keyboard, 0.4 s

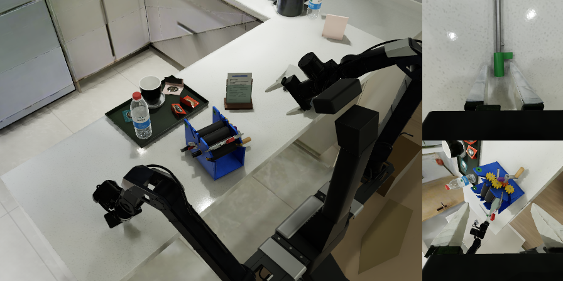R 220 897 953, -64 72 26, 65 69 -32, 98. L -292 1130 663, -25 88 40, 84 -1 55, 32. Camera 1148, 0 75 66, 100 0 0

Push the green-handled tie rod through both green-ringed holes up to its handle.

L> a1 f4 w1
